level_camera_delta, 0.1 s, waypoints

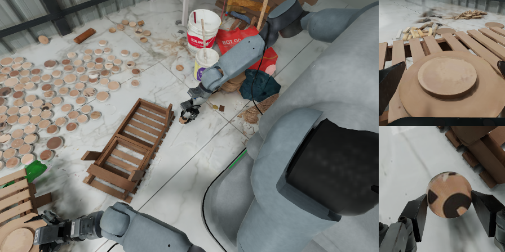R 80 866 491, -34 91 -22, -56 0 83, 49. L -422 697 -62, -96 19 -20, -20 0 98, 100. Camera 933, 11 88 46, 99 -13 0

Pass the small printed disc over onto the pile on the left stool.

R500501499499499500489 L504493500499501500501
